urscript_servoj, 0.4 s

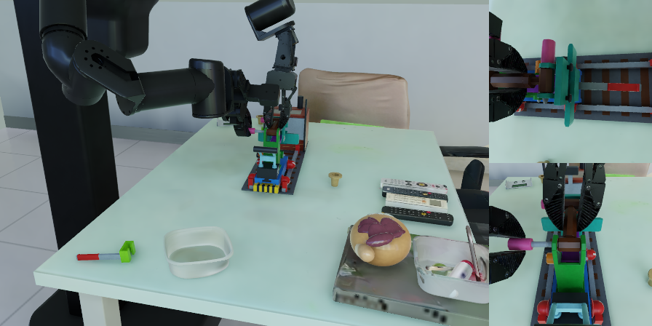R joints -27 -35 56 -105 -123 35 -42, 304 77 163, 4 69 -72, 3 -72 -69, 16. L joints -87 38 -106 -109 -132 -63 33, 376 128 167, -9 -12 -99, 99 5 -10, 19. Camera 648 -1114 556, -26 89 -37, 96 28 0
servoj([-0.4776, -0.6085, 0.9803, -1.8385, -2.1455, 0.6158, -0.7374]) # right
rq_move(217) # right
servoj([-1.5103, 0.6691, -1.8429, -1.9078, -2.3019, -1.1062, 0.5707]) # left
rq_move(208) # left

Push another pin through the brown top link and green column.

servoj([-0.5008, -0.5948, 0.9775, -1.8038, -2.1468, 0.6290, -0.7264]) # right
rq_move(255) # right
rq_move(255) # left
